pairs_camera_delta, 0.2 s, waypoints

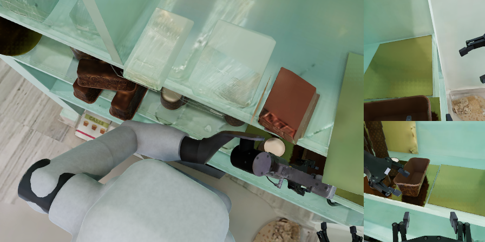R 418 291 797, 13 -86 49, 99 13 -3, 70. L 360 163 846, 79 29 54, -33 94 -3, 61. Camera 929, 0 -26 -97

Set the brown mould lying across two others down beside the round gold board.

R: position x=+0 y=+0 z=+0 grip=+1 | L: position x=-5 y=-3 z=-11 rotation rx=+0.0 ry=+0.5 rz=-0.1 grip=+9
